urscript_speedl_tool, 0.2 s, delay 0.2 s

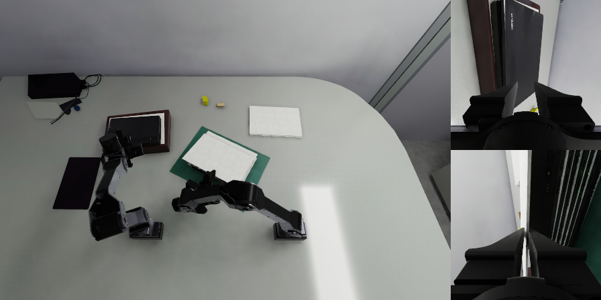R -39 924 427, 33 29 90, -14 96 -26, 4. L -404 859 544, -13 56 82, -9 -83 55, 27. Camera 1028, 1 86 50, 100 -1 0

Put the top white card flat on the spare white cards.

speedl(in_tool([-0.002, -0.061, -0.015, 0.00, 0.00, 0.00]), a=5) # right
rq_move(255) # right
speedl(in_tool([0.002, 0.002, -0.002, 0.00, -0.01, 0.00]), a=5) # left
rq_move(177) # left
